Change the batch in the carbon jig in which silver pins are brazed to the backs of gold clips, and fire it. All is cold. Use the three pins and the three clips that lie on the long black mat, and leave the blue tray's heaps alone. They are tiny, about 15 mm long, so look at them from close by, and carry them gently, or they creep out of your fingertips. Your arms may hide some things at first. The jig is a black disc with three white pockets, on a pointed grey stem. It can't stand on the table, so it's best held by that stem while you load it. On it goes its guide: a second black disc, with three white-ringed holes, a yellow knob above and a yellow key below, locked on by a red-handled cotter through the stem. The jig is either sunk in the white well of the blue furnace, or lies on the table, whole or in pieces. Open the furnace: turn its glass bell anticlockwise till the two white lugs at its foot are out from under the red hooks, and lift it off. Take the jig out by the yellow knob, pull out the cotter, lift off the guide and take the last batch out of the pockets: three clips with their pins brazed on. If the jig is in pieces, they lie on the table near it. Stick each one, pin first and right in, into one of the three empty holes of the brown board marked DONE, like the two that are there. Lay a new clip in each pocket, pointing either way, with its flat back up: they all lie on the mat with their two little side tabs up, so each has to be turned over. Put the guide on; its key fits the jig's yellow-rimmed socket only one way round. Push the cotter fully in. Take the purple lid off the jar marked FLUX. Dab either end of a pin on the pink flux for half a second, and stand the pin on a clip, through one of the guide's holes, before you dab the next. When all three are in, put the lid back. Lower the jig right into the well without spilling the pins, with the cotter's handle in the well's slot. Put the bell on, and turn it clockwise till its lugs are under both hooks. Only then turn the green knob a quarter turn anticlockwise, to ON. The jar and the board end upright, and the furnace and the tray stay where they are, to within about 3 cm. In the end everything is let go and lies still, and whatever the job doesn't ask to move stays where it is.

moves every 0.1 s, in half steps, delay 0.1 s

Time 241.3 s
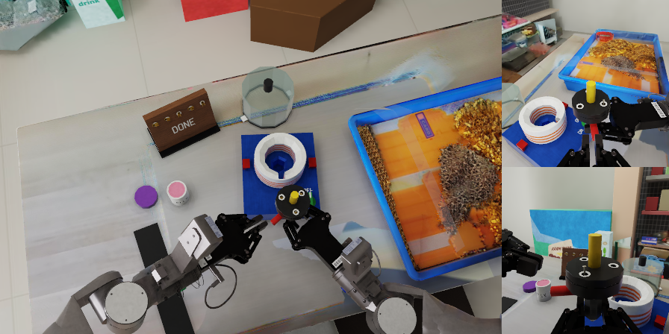C569 R515709312432499574574501568020e630677246 L504697302579532553555500417007e393648218

R502494488502482500490 L446530495481502531500
R502494488502482500490 L446528495483502530500e494482487
R504496489500480498490 L446528495483502530500e497488491
R506496491500480498490 L446528497483500530500
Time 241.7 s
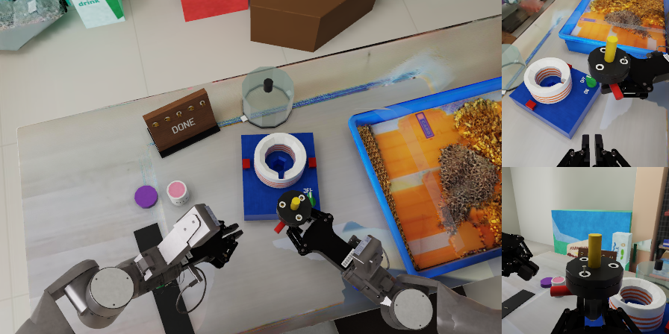C569 R515708309423498563563501577020e633670249 L493705300570556544553501415007e392643215

R504496490500480500490 L445530499483500530500
R504498489502480500490 L446532497483502530500
R504498489502480498490 L446532497481502531500
R504498489500482498490 L444534497482502532500
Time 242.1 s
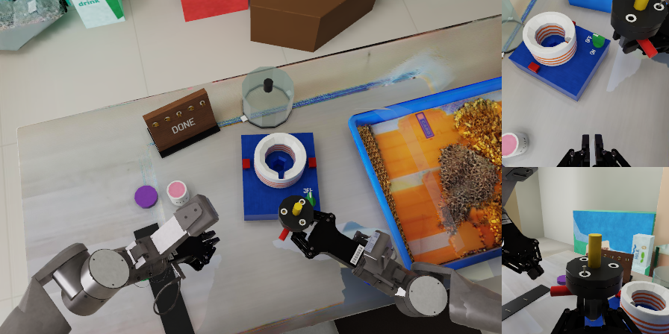C569 R515707306415498552552501585020e636665252 L484712298558573536553500415007e392640216

R504496489500482500490 L444532497482502532500
R504498489500480500490 L442536494481502531500
R506498491500480498490 L444534497482502532500
R506496491500480498490 L442538496482502532500
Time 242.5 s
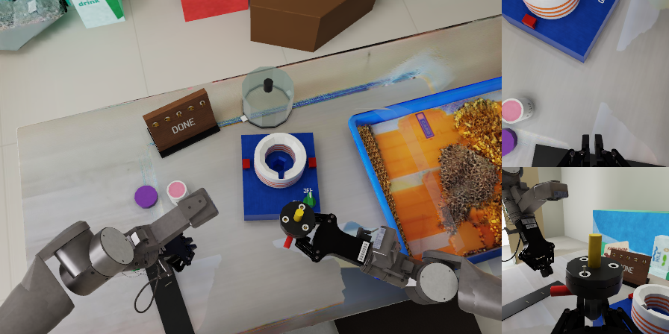C569 R516706303407498538538501593020e637660254 L470720296537590522551500414007e394635224

R504496489502482500490 L442538494482502532500
R504496490502482500490 L444538495482502532500
R503498492500484500490 L454534496485502528500
R503498496500490500490 L468526499488502520500
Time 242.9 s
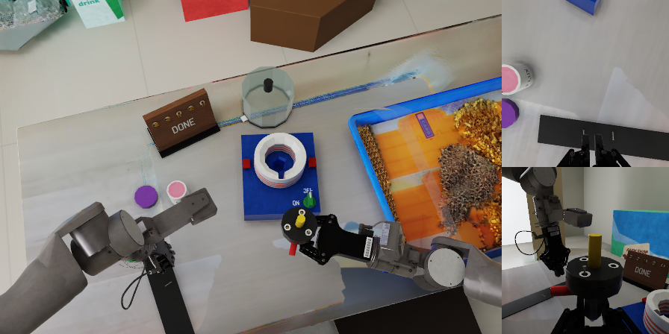C569 R516705299403498524524501597020e637658255 L459728294516598510550500413007e398633232

R503498496500492500490 L480526499492502513500
R503498496500492500490 L486528500494500511500
R502500500 L490526498494500509500e522484528
R502500500500496500490 L494522497497502508500e522478528
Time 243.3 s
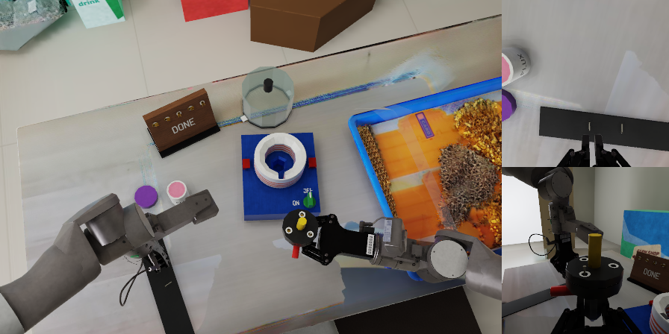C569 R516705298402498518518501598020e637657256 L455734294507600503549500413007e402632238

L489514502499502508500
R502500500500498500490 L494512501497500506500
R500498500500496500490 L496510501
R500500500 L496512499497500504500e515484517
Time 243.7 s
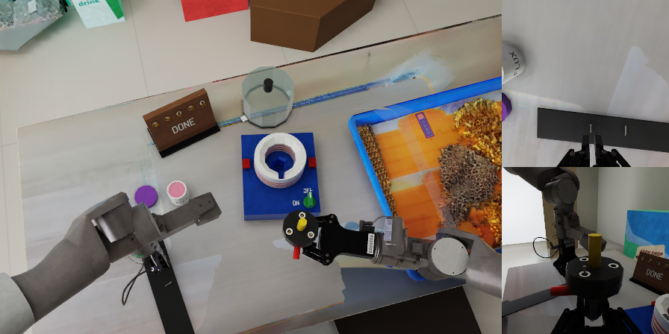C569 R516705298401498515515501599020e637657256 L454737294502600502548501412007e405629242

L496512499497500506500e519480519
R500500500500498500490 L493508503499502506500
L496504501
hold
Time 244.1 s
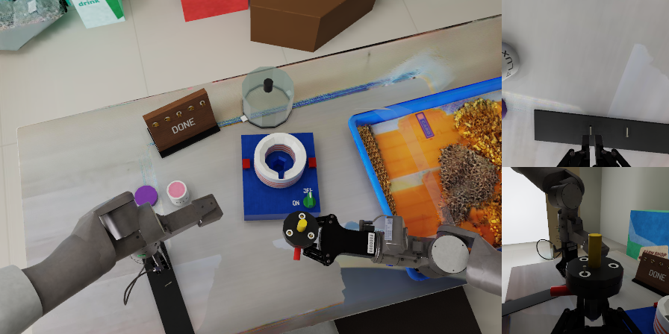C569 R516705297401498514514501599020e637657256 L453739294500600500548500412007e408627244

Le505492505
Le505492505
hold
hold
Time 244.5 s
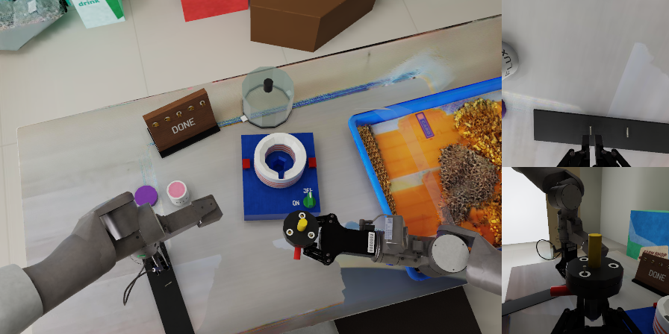C569 R517705298401498514514501599020e637657256 L453739293500600500548500412007e408627245

hold
L500510502500498500505
L500520502500496500505
L502522498
L502514498
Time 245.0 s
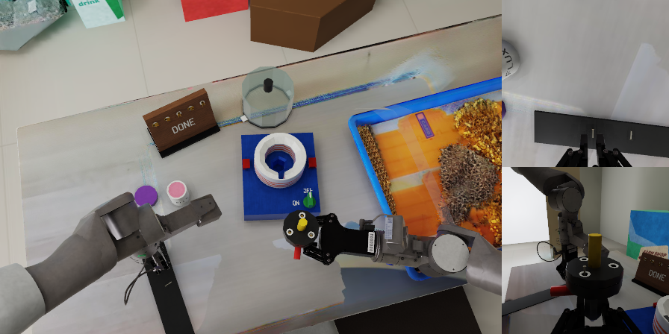C569 R517705298401498514514501599020e637657256 L452741294499600500549501413011e408628245

L502512500e509498510
L502514500e509498510
L498514500
L500510500
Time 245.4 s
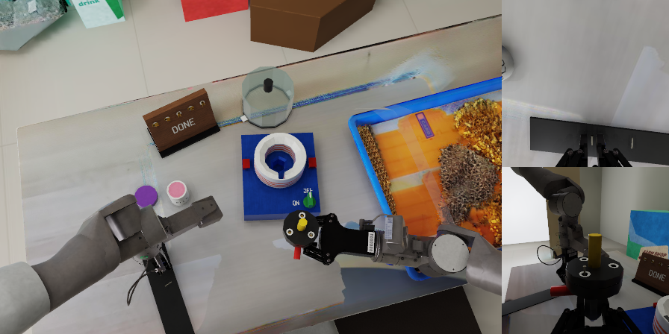C569 R517705298401498514514501599020e637657256 L453744294500600500549500413011e409628247

L500508498
L500504498
hold
L500504500500498500495
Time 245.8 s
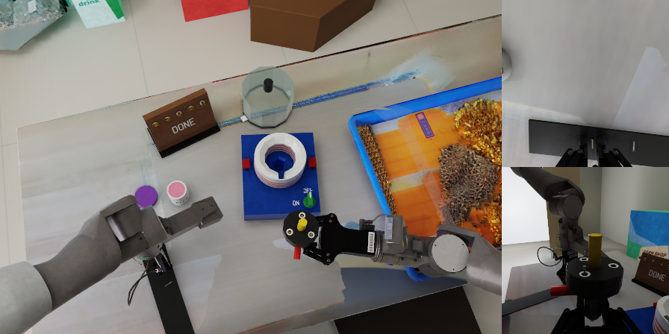C569 R517705298401498514514501599020e637657256 L453745294500600500549500413011e410629247

L500506500500498500495
L500504498498500500495
hold
hold
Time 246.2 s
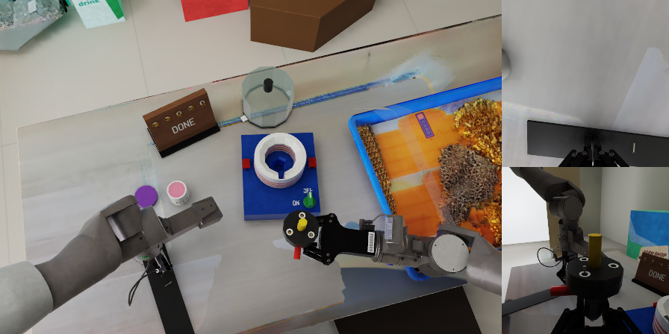C569 R517705298401498514514501599020e637657256 L453746294500600500550500413002e410629247

hold
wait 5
L500492500
L500484500
L500470500
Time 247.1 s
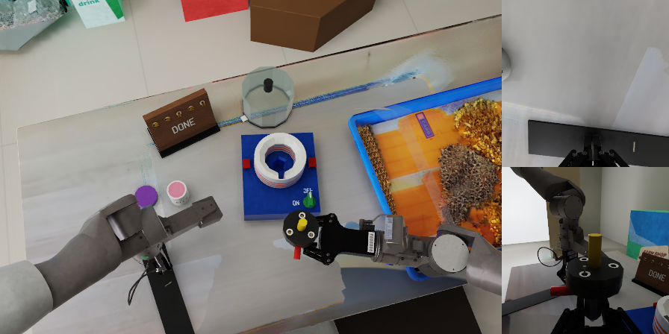C569 R517705298401498514514501599020e637657256 L453745294499600500550500413002e410629247

L500462498
L504456511508498491500
L509456520513498482500
L507464528517496472500
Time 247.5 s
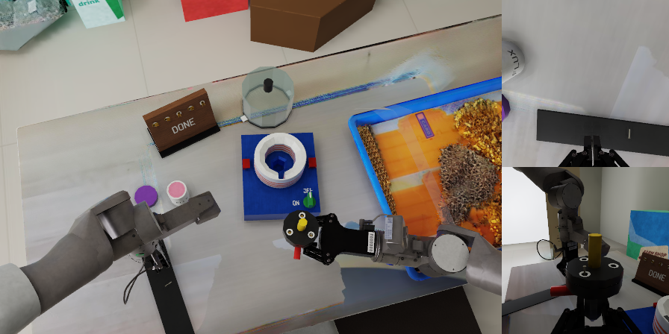C569 R517705298401498514514501599020e637657256 L453739295501600501550500413002e408625245

L509472532519496469500
L505482531519496469500
L507486530518496468500
L507488528518496468500
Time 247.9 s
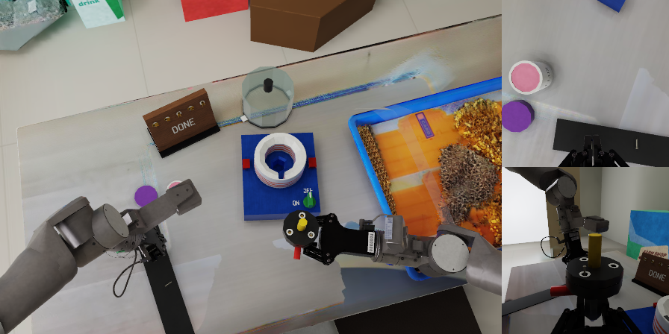C569 R517705298401498514514501599020e637657256 L455732301522596515551502414002e401625235

L505488531519494469500e473536455
L505490531519494469500e477540458
L505492531518496468500
L505492531518496468500
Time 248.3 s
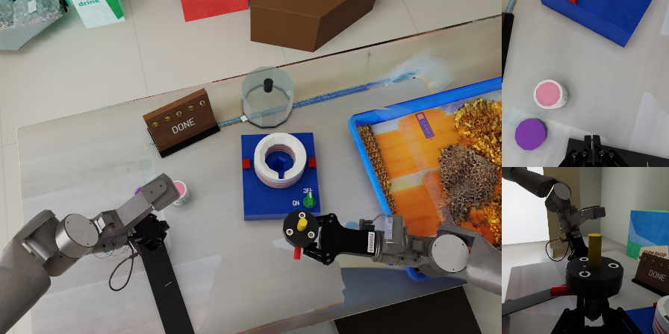C569 R517705298401498514514501599020e637657256 L458729309545584530554501416002e395632226

L503492533519494469500
L503492531519494469500
L503492531519496469500
L505492531519496471500
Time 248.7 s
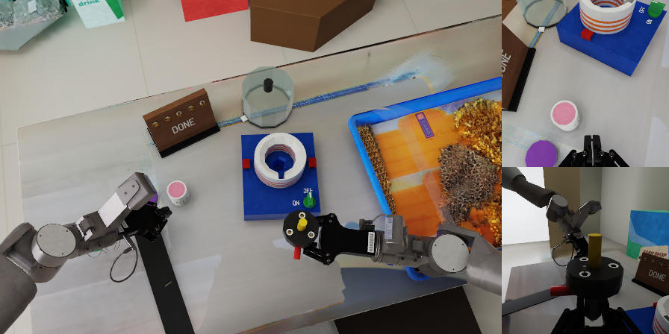C569 R517705298401498514514501599020e637657256 L459726316562566542555502417002e394638223

L505492533519496471500
L506492534519496469500
L505494533519496469500e513556508
L505500531517496470500e516562511
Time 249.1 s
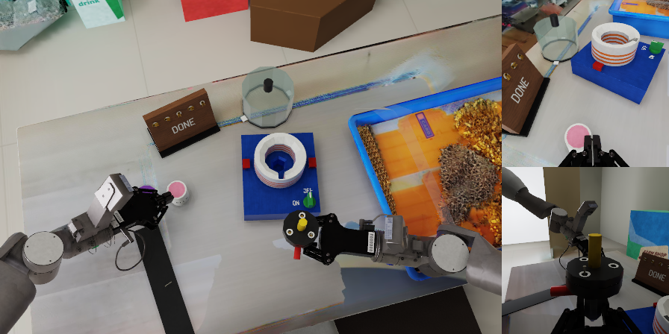C569 R517705298401498514514501599020e637657256 L461723323573544552557502418002e395646224

L505500533519494469500
L504514525517494474500
L502530514511496482500
L501530508509498485500
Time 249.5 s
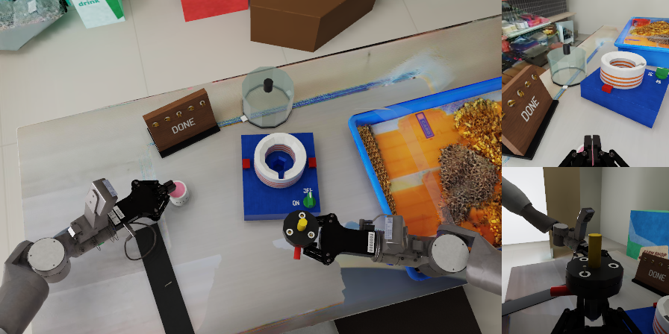C569 R517705298401498514514501599020e637657256 L462722328578523558560501420002e399657226

L499524508506496489500
L499516506503496492500
L500514502
L500514502
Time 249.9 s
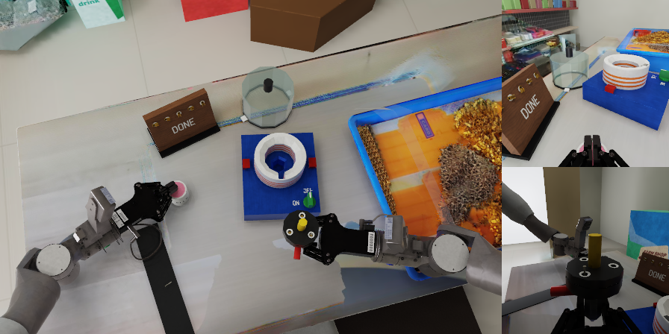C569 R517705298401498514514501599020e637657256 L462727330579514560561500421002e403664229

L500510500
L500508500
L500510502
L500508502
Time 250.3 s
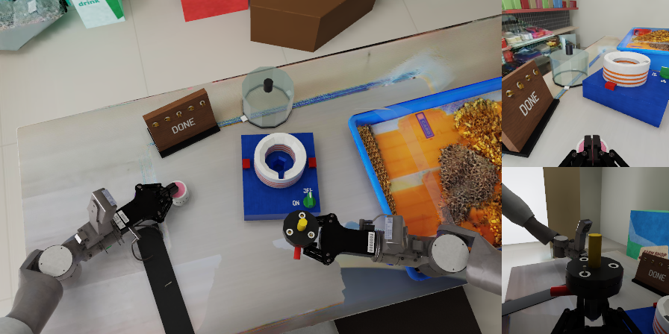C569 R517705298401498514514501599020e637657256 L462729330579513560561500421002e404666230

hold
hold
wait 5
L498494500
L498484500
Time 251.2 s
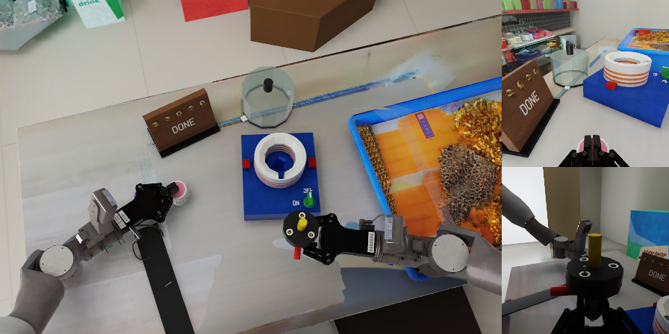C569 R517705298401498514514501599020e637657256 L462729330578513561561500421002e404666230

L500468498
L504454499
L520446489502504498500
L534444477502506498500
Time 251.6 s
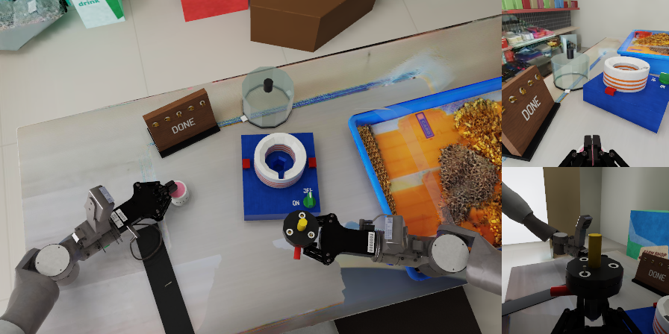C569 R517705298401498514514501599020e637657256 L462724329578514561561500421002e402662228

L553440464502510498500
L562436458502512498500
L569434453503512496500
L570434449505512497500e483484467
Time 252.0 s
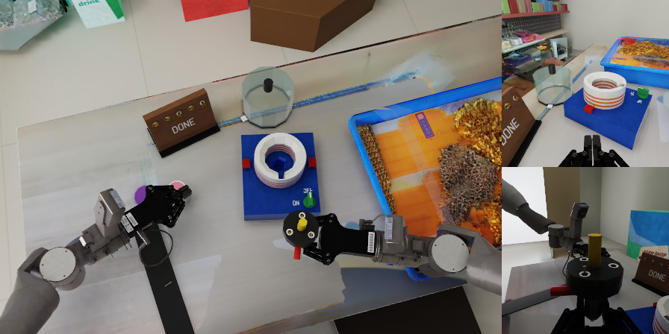C569 R517705298401498514514501599020e637657256 L472714322582513556556500417002e397656223

L572434447503512496500e485488467
L571432451503510496500
L573432450503510496500
L571430449505510497500
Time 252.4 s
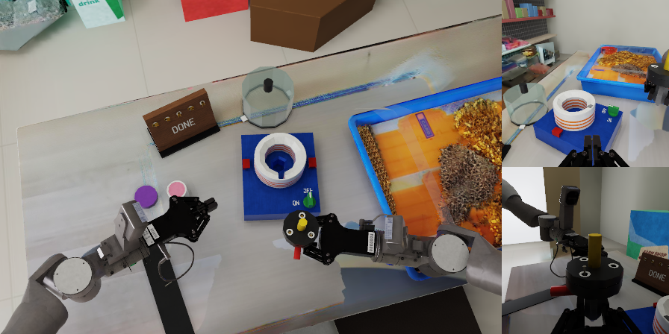C569 R517705298401498514514501599020e637657256 L485704313585512550551499414002e395654218

L572432447504510499500
L572432447502510498500
L573432450503512496500
L575432450503512496500e501502496
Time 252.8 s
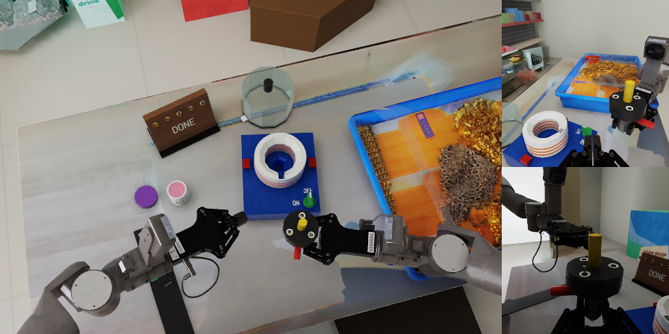C569 R517705298401498514514501599020e637657256 L500691302589511544545499411002e393650216

L562456468502510498500e505510507
L547476484503506496500
L531492495502504498500
L527494494
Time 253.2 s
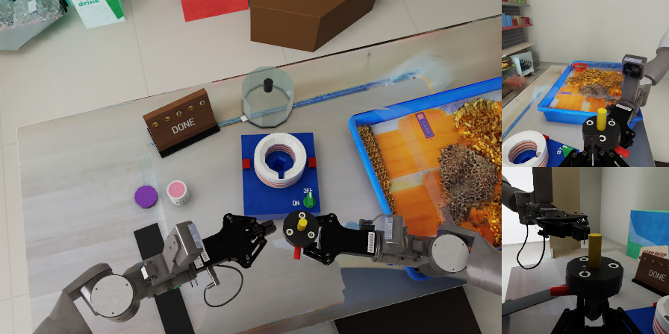C569 R517705298401498514514501599020e637657256 L510685297591510540541500409002e394651217

L521494497502504498500
L519492497
L516492499
L517494497502504500500
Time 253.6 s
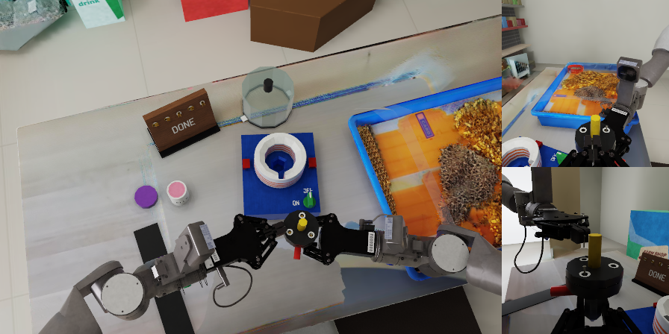C569 R517705298401498514514501599020e637657256 L515684297592509538538500408002e395652220

L519494495
L512494498
L506492501
L502494500
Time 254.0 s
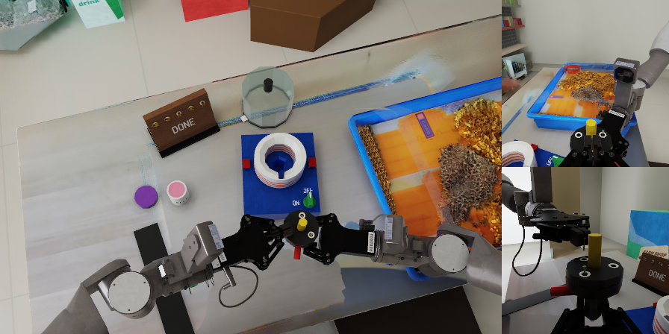C569 R517705298401498514514501599020e637657256 L517684296593509537537500407002e396653222

L502494500
L500494500
L500494500
L500494500
L502494500
L502494500
L500494500
L500494500
L502496500
L502496500
L500496500
L500496500
L500496500
L500502500
L500508500500498498500
L500508500
L502508498
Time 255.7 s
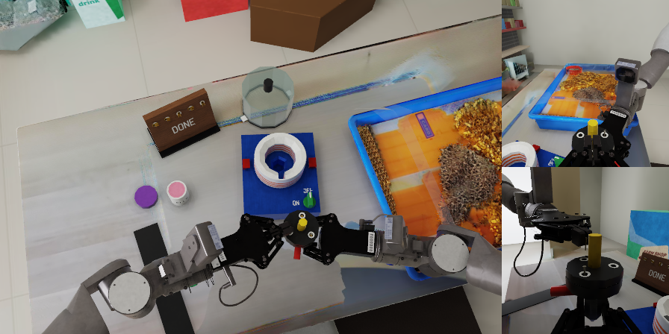C569 R517705298401498514514501599020e637657256 L517684296592508537537501407002e396653222

L502508498
L500506498
hold
hold
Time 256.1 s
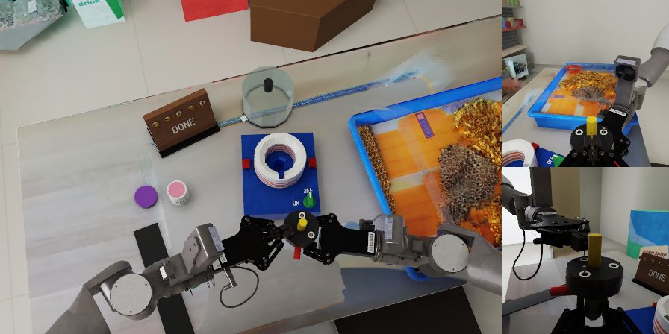C569 R517705298401498514514501599020e637657256 L517686296592508537538500407002e396654222

hold
L502504500
L502508500
L502510500
L500510500
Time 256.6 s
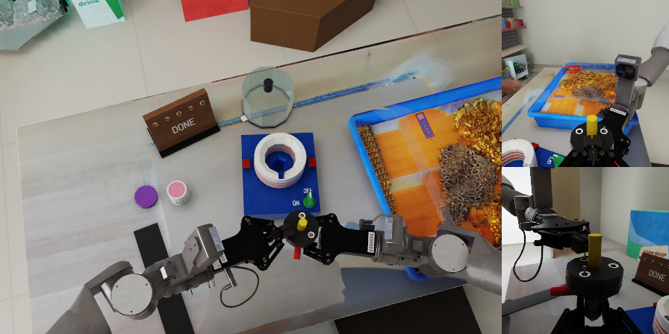C569 R517705298401498514514501599020e637657256 L517687296592508537538500407002e396654222

L500506500
hold
hold
hold
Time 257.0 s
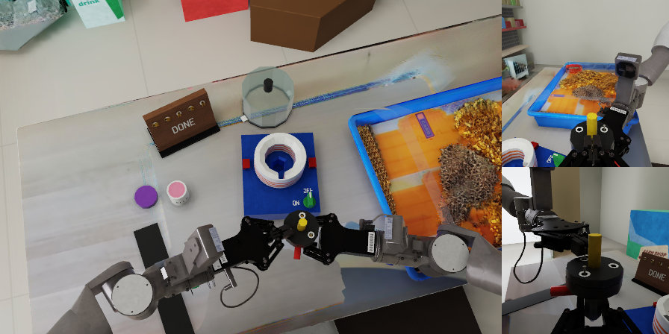C569 R517705298401499514514501599020e637657256 L517688296592508537538500407002e396655223

hold
L500502500
L500502500500500500508
L500502500500500500508
L500500500500500500506
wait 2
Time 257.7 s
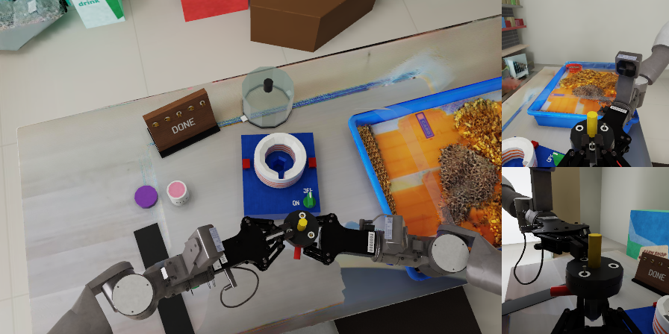C569 R517705298401498514514501599020e637657256 L517688296592508538538500407007e397655223

hold
L494492497
L487482494
L466484488498500502500
L450492483497500506500
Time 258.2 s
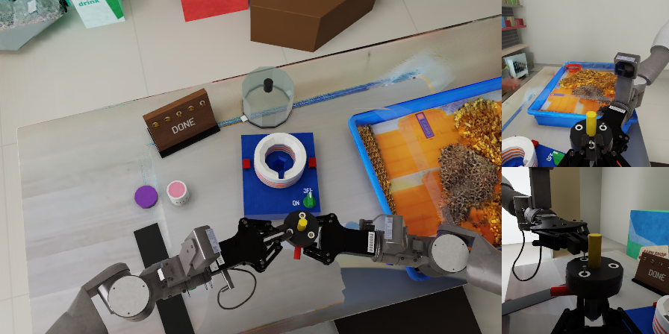C569 R517705298401498514514501599020e637657256 L515687295592509537537499407007e395653220

R501500494500492500490 L443514486493496519500
R500500488500482500490 L445528487487496530500
R502500490502480498490 L449532487486496532500
R501500492502482498490 L451532492486496532500
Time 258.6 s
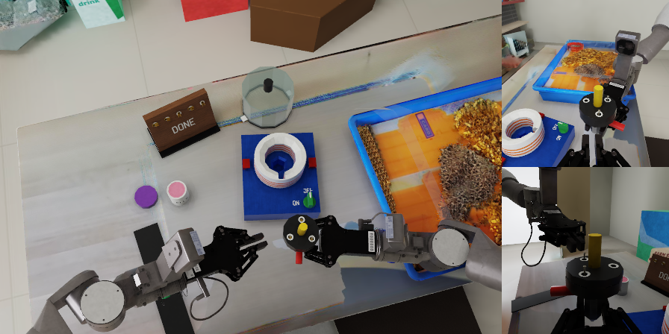C569 R516705295400498505505501600020e637658257 L505691292589526538539499408007e392647212

R499500492500482500490 L455534490486496534500
R499500494500480500490 L457532491486496532500
R501498494502480500490 L457532491486496532500e498490488
R501498496502482500490 L457534493486496532500
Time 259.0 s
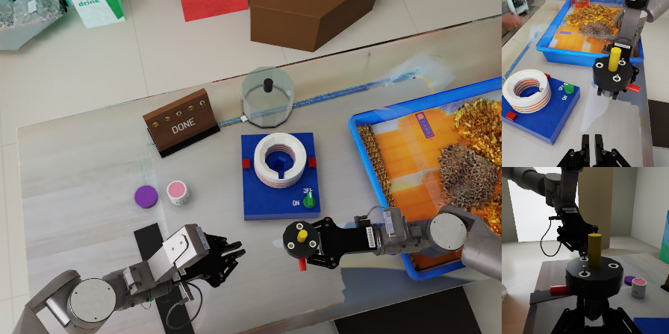C569 R516705292401498490490501599020e635661258 L495700290578551536542498409007e390642208

R499500494500482500490 L459532493486496532500
R499498492500480500490 L457534491486498532500
R499498492502480500490 L459534493486498532500
R499498494502482500490 L457538491484496532500
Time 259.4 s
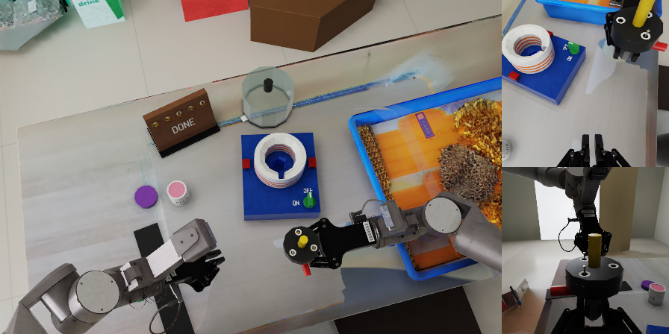C569 R517704289403498475475501597020e633664261 L485708288563571531545499411007e390640209

R499498494500482500490 L457538491484496532500
R499500492500480500490 L455538492484498532500
R499500492500480500490 L455538492484498532500
R499500492500482500490 L453540492482496532500
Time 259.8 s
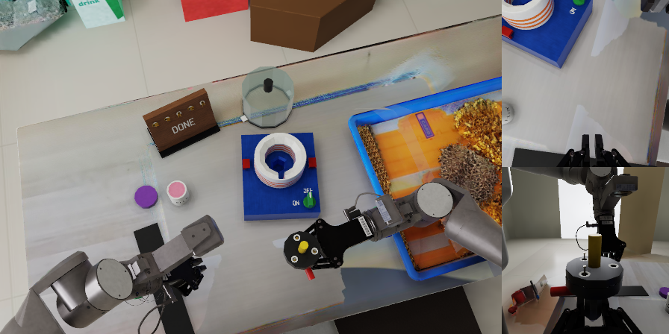C569 R517704287407498463463500593020e630667263 L477716286546586524547499412007e391639214

R498500498500490500490 L455542492482496532500
L454542494482496532500
L457544493482496532500
L463540494485498528500
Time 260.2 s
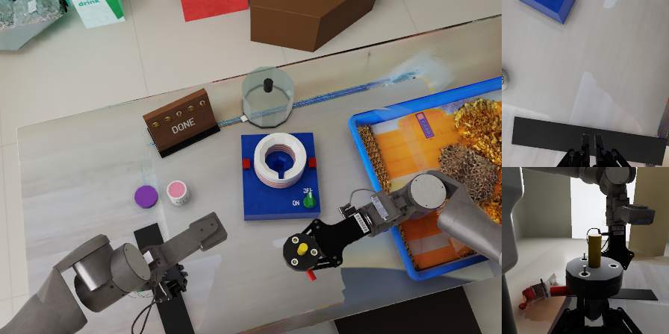C569 R516704286411498455455500589020e627670265 L467725284524596513550499414007e394638223

L477530494489498518500e520480540
L485528495492498513500e518478536
Re502488511 L486526502496498511500
Re502486511 L490524498494498509500
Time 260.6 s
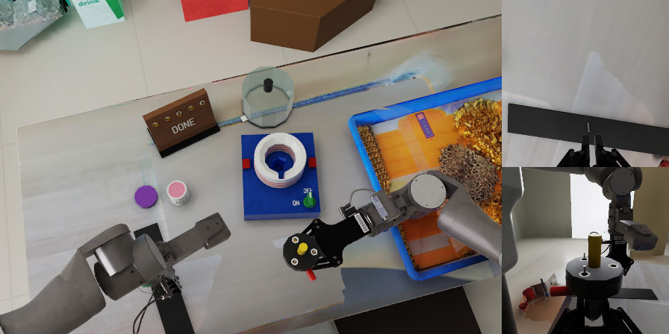C569 R516704286411498455455501589020e627669265 L461732283508600505552500415007e399636232

L494522497495498507500e516488527
L496518499495498505500e518478527
L494512501497500506500
L494510501499500506500
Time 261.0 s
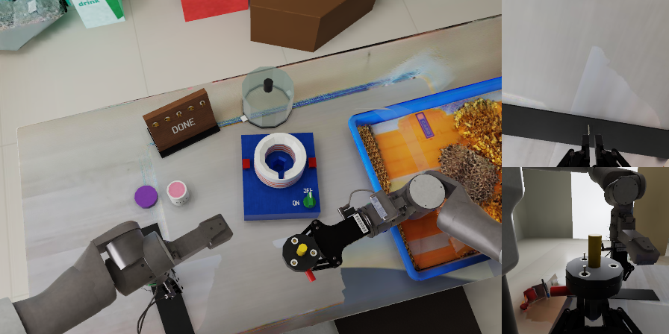C569 R516704285411498455455501589020e627668266 L460736282503600502553499415007e401634237

L496510499
L498510498497498504500e517472521
Re501488508 L496510499e522464528
Re500488510 L491504505499500506500
